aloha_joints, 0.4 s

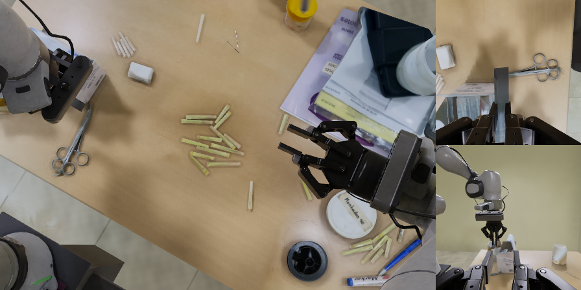R joints -120 -20 113 -137 93 70 -147, 444 -60 319, -6 100 0, 100 6 0, 30. L joints -35 -34 52 -161 37 133 75, 346 376 169, 1 0 -100, -100 3 -1, 13. Camera 240 -39 1095, 18 10 -98, 48 -87 0
[-0.610, -0.591, 0.908, -2.815, 0.647, 2.325, 1.318, 0.14, -2.098, -0.355, 1.973, -2.392, 1.619, 1.216, -2.569, 0.34]

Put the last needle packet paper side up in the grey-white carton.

[-0.665, -0.510, 1.046, -2.711, 0.636, 2.333, 1.446, 0.00, -2.098, -0.355, 1.973, -2.392, 1.619, 1.216, -2.569, 0.34]
